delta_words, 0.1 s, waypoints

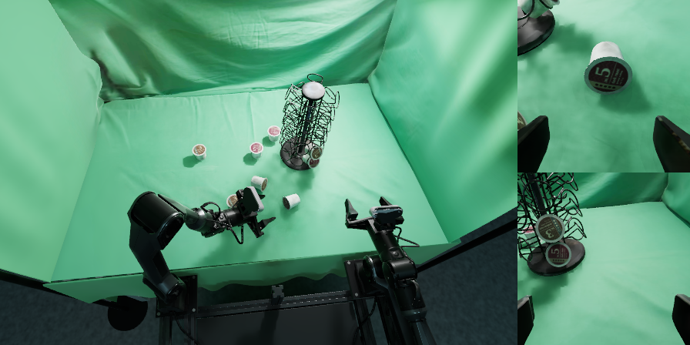R 305 841 363, -13 30 94, 99 9 11, 100. L 15 940 388, 76 49 42, 43 11 -90, 75. Camera 991, -1 87 49, 100 1 0

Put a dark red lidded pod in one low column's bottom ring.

L right 13 down 1 away 3 tipaway 2 cw 2 tipright 1 close 1
